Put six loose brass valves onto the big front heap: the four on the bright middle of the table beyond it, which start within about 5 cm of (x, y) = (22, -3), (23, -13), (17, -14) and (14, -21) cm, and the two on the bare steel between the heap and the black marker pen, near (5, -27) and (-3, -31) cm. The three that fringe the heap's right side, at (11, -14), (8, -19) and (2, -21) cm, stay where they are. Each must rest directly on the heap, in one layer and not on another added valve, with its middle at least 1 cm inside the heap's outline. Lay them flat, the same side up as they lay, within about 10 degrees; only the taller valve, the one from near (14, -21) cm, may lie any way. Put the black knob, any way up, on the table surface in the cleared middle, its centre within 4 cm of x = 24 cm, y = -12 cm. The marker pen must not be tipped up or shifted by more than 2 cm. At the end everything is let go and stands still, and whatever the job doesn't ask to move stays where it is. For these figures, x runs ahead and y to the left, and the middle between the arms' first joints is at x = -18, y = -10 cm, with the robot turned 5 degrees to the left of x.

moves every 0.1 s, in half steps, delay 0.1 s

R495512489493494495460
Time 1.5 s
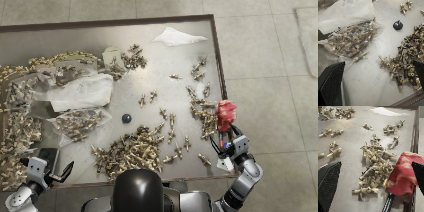C571 R552716300457527586590505544083e550722229 L418697274528561575595497468082e412693210

R491524477487488488460
R478552447471470472465
R465572425458456461485
R460580416453448454495
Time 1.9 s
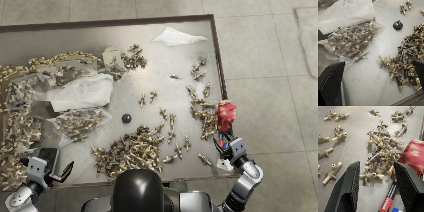C571 R550722294452542577585502552036e552719224 L418697274528561575595497468082e412693210

R460578418455448456500e534438454
R471558440468462466500e528446467
R479538459478474479500
R488516484493488491500
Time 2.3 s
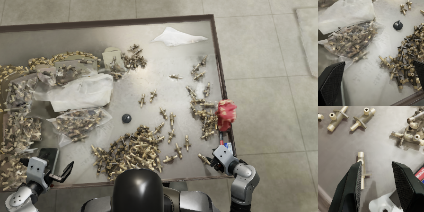C571 R544735280448571547568501573034e557710216 L418697274528561575595497468082e412693210

R497506496497494496500
hold
R504498500
R506498501
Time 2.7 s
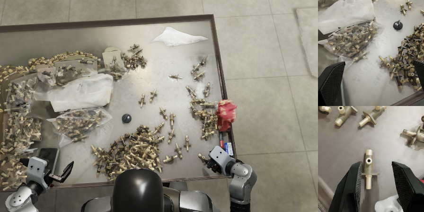C571 R543737279447573543564501576034e558708216 L418697274528561575595497468082e412693210

R506498501
R506498503
R504498500
hold
hold
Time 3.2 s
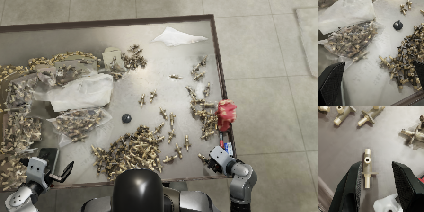C571 R543737279448574543565501576034e558708216 L418697274528561575595497468082e412693210

hold
hold
R488516501
R476532501
R470544500
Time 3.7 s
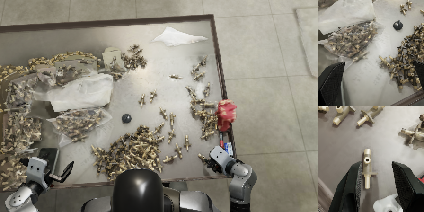C571 R543738279449574544565501576034e557709216 L418697274528561575595497468082e412693210

R472548499
R480538500
R488528499
R494514499500500500466
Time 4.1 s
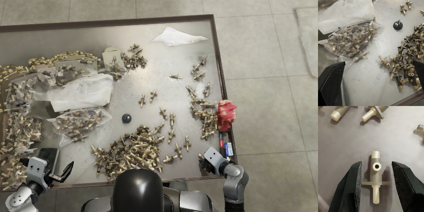C571 R539745279449574543565501576034e555711215 L418697274528561575595497468082e412693210

R496508500500500500466
R496504500500500500482
R496504500500500502489
R496504498500500502489
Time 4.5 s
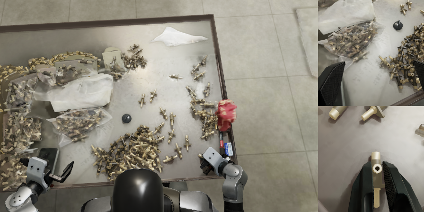C571 R539746279449574544565500576012e554712215 L418697274528561575595497468082e412693210

R496504498500500502489
R496490498
R496476498
R498456498
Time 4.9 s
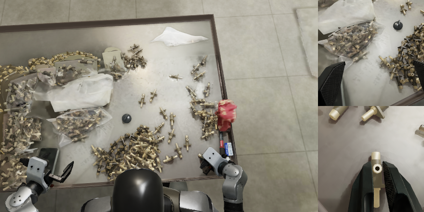C571 R539745279450574544566500575012e555711215 L418697274528561575595497468082e412693210

R496444500
R496452500
R496464500
R496478500
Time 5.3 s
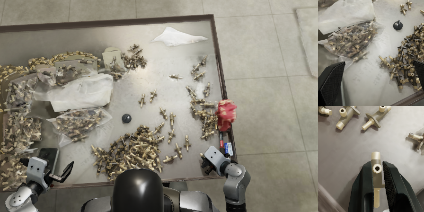C571 R539738279450575544566500575012e557710215 L418697274528561575595497468082e412693210

R496488500e508488501
R496494501e508490501
R498496502
R498496502
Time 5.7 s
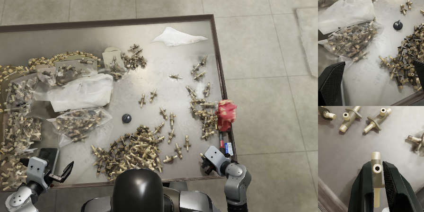C571 R539736279450575544566500575012e558708215 L418697274528561575595497468082e412693210

R498496502
hold
hold
hold
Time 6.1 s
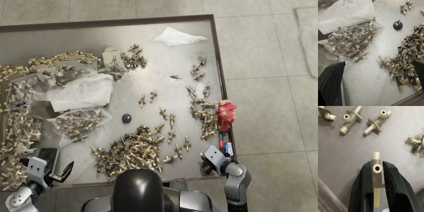C571 R538736279449574544565500576012e558708216 L418697274528561575595497468082e412693210

hold
R484498498500490500490
R466496496500478500490
R417490488500450500490
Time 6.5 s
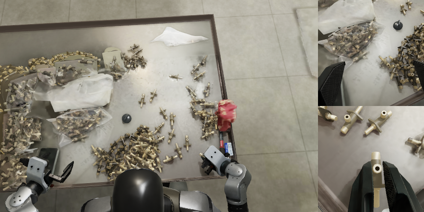C571 R538736279448574543563500577012e559708217 L418697274528561575595497468082e412693210

R379486481500428500490
R348488473498410502490
R337492466494402501490
R336504460490400501490e495492687
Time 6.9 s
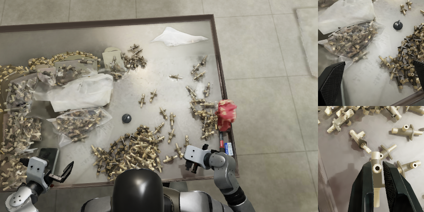C571 R516732279435574519522495597012e562707232 L418697274528561575595497468082e412693210

R343518452486402496490e450498691
R373542450483418494490
R398556457483434490490
R443558473489458491490
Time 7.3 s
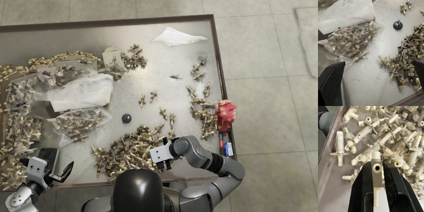C571 R488732274434573479466496594012e556708263 L418697274528561575595497468082e412693210

R467548488497474494490
R488534497500488496490
R492518501504494500490
R496506503504496500517
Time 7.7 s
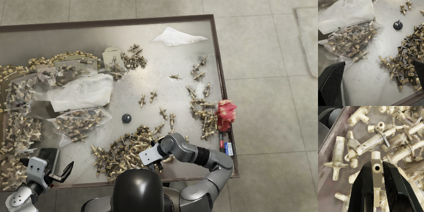C571 R483740271441573466453502588012e549710268 L418697274528561575595497468082e412693210

R496500501504498500517
R496498503504498500513
R496498503
R496498503
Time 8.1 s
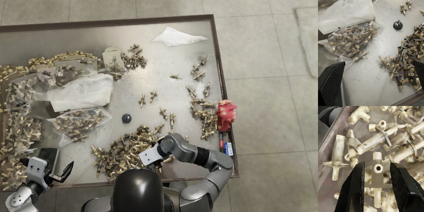C571 R483740271441573466452502588027e549710268 L418697274528561575595497468082e412693210

R496498503
R498498504
hold
hold
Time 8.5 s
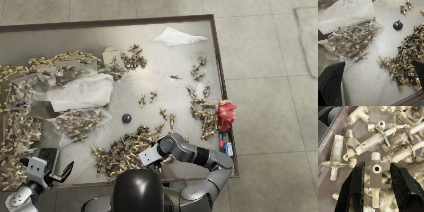C571 R482740271441574467452501587027e549710268 L418697274528561575595497468082e412693210

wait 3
R500488500
R500478500
R508462503502498498500
R516450504502494496500
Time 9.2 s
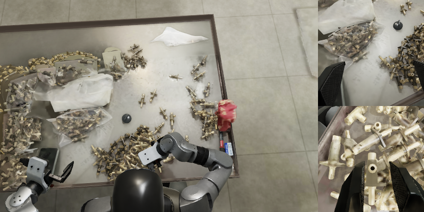C571 R482738272441575468451499587027e549709269 L418697274528561575595497468082e412693210

R548462522513482490510
R574478537520474484510
R600494555529462479505
R611498566535456478500
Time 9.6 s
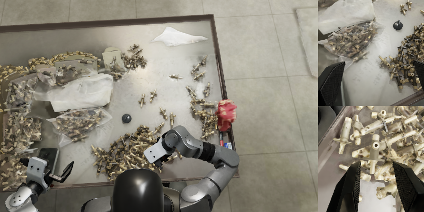C571 R492733276451581468441496581036e553701270 L418697274528561575595497468082e412693210

R618506573539452475500e536440484
R622510573541452475500e528446485
R609516562533456476500
R596518552529462479500
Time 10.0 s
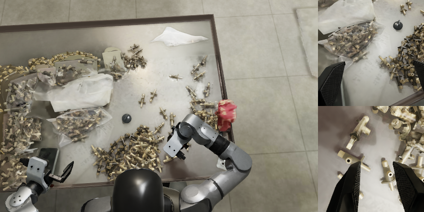C571 R512734289472594479420490559037e559692268 L418697274528561575595497468082e412693210

R570512539522474485500
R551506528515484490500
R526502515507494495500e504478500
R515498508e502478500
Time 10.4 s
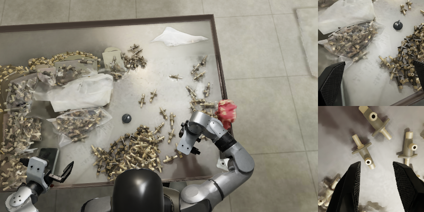C571 R523736295484598487410491544037e560691267 L418697274528561575595497468082e412693210

R506498501
hold
hold
R500496502
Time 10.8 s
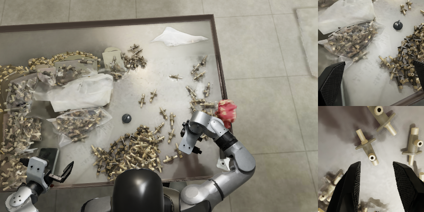C571 R524737295486598488410492543037e560688267 L418697274528561575595497468082e412693210

hold
hold
hold
R502514502
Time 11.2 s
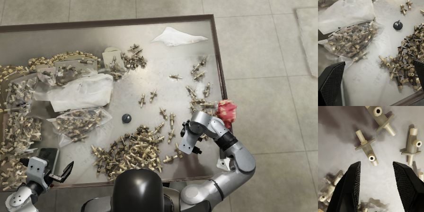C571 R524736295485598487410492544037e560688267 L418697274528561575595497468082e412693210

R504532500
R506546501
R506552499
R504542499e498502504
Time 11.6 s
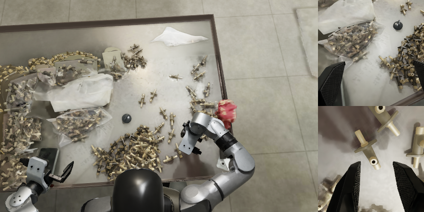C571 R525741295483598488411491545037e560690267 L418697274528561575595497468082e412693210

R504530499e497496506
R504518497498498498463
R505512495498498498463
R502506498500498498479
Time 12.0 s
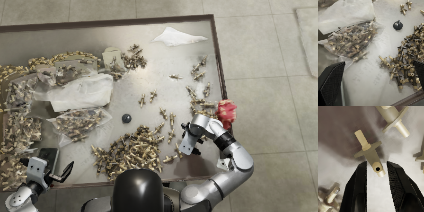C571 R525746296483598488411490545017e560690267 L418697274528561575595497468082e412693210

R502504498500498498488
R502504496498498498488
R502504496498498498488
R502490496
R500476498
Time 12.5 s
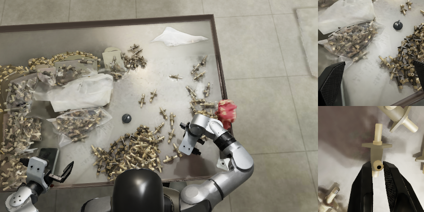C571 R525746296483598488411490545013e560690267 L418697274528561575595497468082e412693210

R500458498
R496446500
R496452500
R494464499
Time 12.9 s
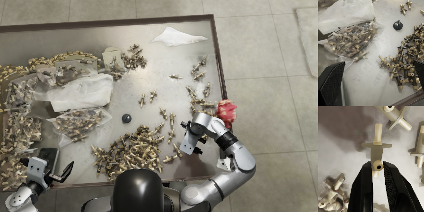C571 R526739295485598488411492544013e560687267 L418697274528561575595497468082e412693210

R496478500e502478500
R496486501e500482500
R498496498
R497502496
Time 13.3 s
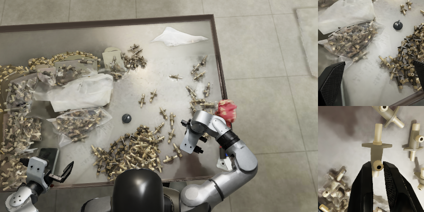C571 R526736296486598488411492544013e561684267 L418697274528561575595497468082e412693210

R496498500
R496498500
hold
hold
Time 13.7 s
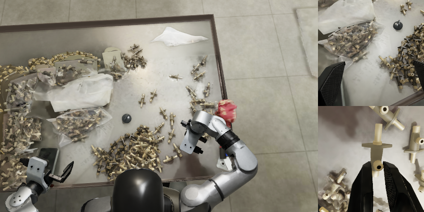C571 R525736295485598487411492544012e561684267 L418697274528561575595497468082e412693210

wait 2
R484496496
R471492490
R435484474502504500490
R406480462
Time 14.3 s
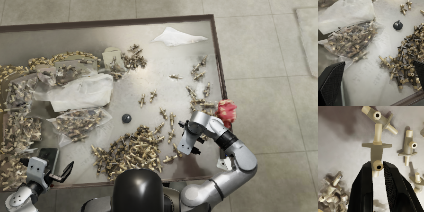C571 R522735294484598488411491544012e559684269 L418697274528561575595497468082e412693210

R381480451500506500490
R373482448498508500490
R374492444498510498490e411496572
R378498445499512496490e387492571
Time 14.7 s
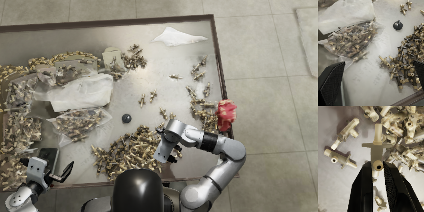C571 R499731286482598488411489545012e550685277 L418697274528561575595497468082e412693210

R389508450499514494490
R397514455499514496490
R423526472500514496490
R441536487502512498490
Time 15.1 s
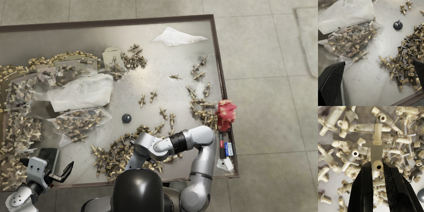C571 R478731275483598487412491547012e530686287 L418697274528561575595497468082e412693210

R468542500504510499490
R483540506504504500490
R495530509
R495520505
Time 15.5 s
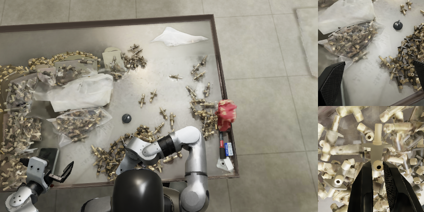C571 R472738273484598487415493552012e522690287 L418697274528561575595497468082e412693210

R496508503504498500516
R496504503504500500516
R496500503504500500512
R495500505
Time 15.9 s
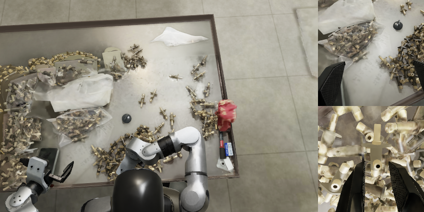C571 R472740274484598487415493552026e521691287 L418697274528561575595497468082e412693210

R496500503
R496500503
R498500504
hold
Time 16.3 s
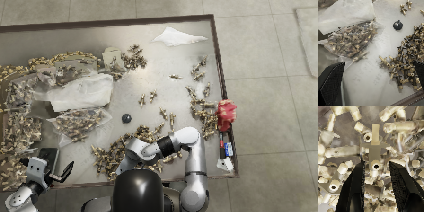C571 R472740274484598488415492552027e521691287 L418697274528561575595497468082e412693210

hold
hold
hold
R500490500
R500480500
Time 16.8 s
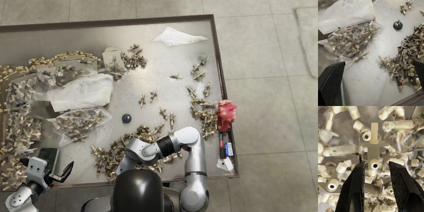C571 R472740274484598489415492552027e521690287 L418697274528561575595497468082e412693210

R505464505500498502500
R511454507500498502500
R529464528502492502516
R543478544503486504516
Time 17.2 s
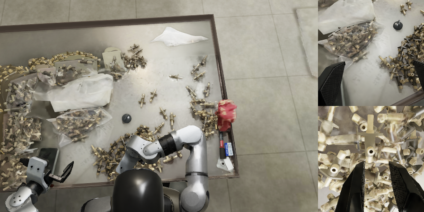C571 R473734277483598491414490550031e524687287 L418697274528561575595497468082e412693210

R561492564507480505508
R566496573509476507500
R571498579511474507500e578482475
R571500579511474507500e562484473
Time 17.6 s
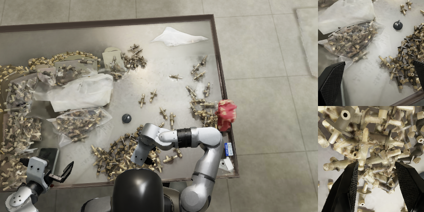C571 R484732289481598494410485541042e537684285 L418697274528561575595497468082e412693210

R571504579511474507500
R571506581509474507500
R574508584509476507500
R576508586511476507500
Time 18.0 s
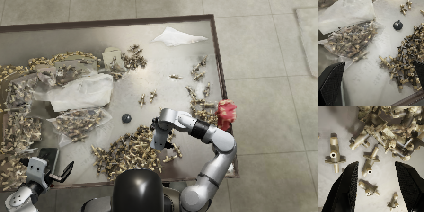C571 R497733303478598498406479526042e545683281 L418697274528561575595497468082e412693210

R571506577511480507500
R562502566509484507500
R543500544505490507500
R530498532503494504500
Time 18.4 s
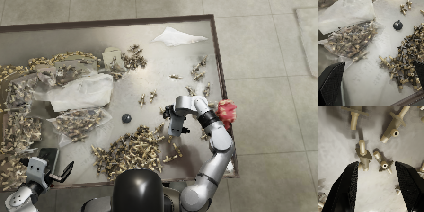C571 R509735317475597501404475512042e543684282 L418697274528561575595497468082e412693210

R516496516
R507494509
R503494504
R501494504
